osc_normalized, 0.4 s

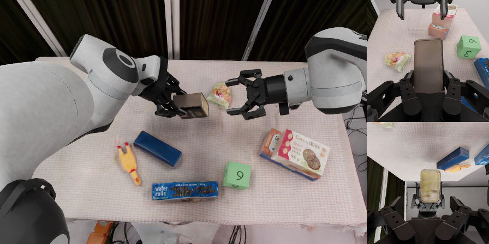R 529 -130 202, -1 91 -42, -100 -1 0, 85. L 521 4 166, -4 -73 -68, -100 4 2, 49. Camera 180 2 852, 38 -1 -93, 4 -100 2

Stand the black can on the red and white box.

[0.000, 0.000, 0.000, 0.000, 0.000, 0.000, -1.00, -0.021, -0.055, 0.018, -0.027, -0.007, 0.022, 0.78]
